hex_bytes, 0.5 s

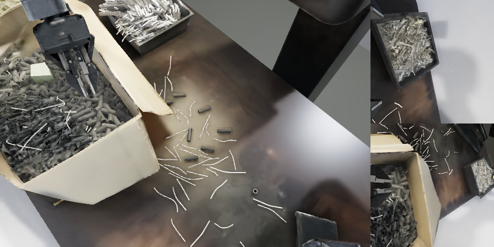R -178 430 298, 24 80 -55, -91 -1 -41, 9. L 177 478 -50, -73 58 -36, -43 2 90, 107. Camera 620, 0 89 46, 100 0 0

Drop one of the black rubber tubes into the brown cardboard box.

6BE8749B47FE7917F795C800800800800800800000
